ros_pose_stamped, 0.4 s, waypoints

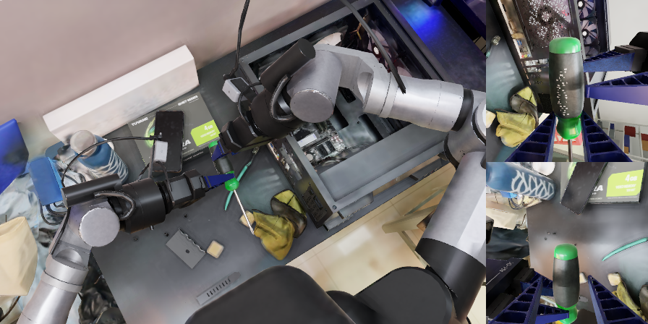R 401 -142 258, 22 55 -80, 0 -82 -57, 52. L 360 -124 237, -4 -92 -39, -20 -37 90, 29. Camera 140 -31 1095, 26 -15 -95, -51 -86 0
right_pose: {position: {x: 0.4008, y: -0.1423, z: 0.2581}, orientation: {x: -0.949, y: 0.033, z: -0.106, w: 0.294}}
right_gripper: {position: 0.0522}
left_pose: {position: {x: 0.3598, y: -0.1240, z: 0.2368}, orientation: {x: 0.828, y: -0.097, z: 0.039, w: 0.551}}
left_gripper: {position: 0.0289}

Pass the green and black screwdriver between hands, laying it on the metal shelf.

right_pose: {position: {x: 0.4028, y: -0.1389, z: 0.2501}, orientation: {x: -0.949, y: 0.034, z: -0.104, w: 0.294}}
right_gripper: {position: 0.0000}
left_pose: {position: {x: 0.3601, y: -0.1235, z: 0.2359}, orientation: {x: 0.828, y: -0.098, z: 0.040, w: 0.551}}
left_gripper: {position: 0.0000}
